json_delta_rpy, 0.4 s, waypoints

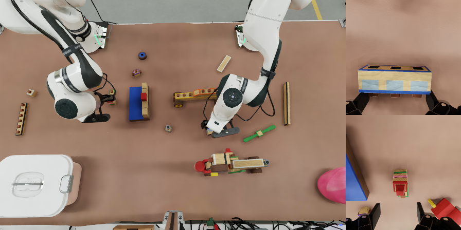R 420 -335 109, -54 -3 -84, 7 -100 -1, 63. L 551 228 10, 0 0 -100, 20 -98 0, 90. Camera 830 28 933, -35 -2 -94, 0 100 -2

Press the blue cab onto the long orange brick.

{"right": {"rotation": {"roll": -0.1, "pitch": 0.1, "yaw": -0.5}}, "left": {"position": {"x": -3.3, "y": 2.1, "z": 1.2}, "rotation": {"roll": 0.1, "pitch": 0.2, "yaw": -0.3}}}
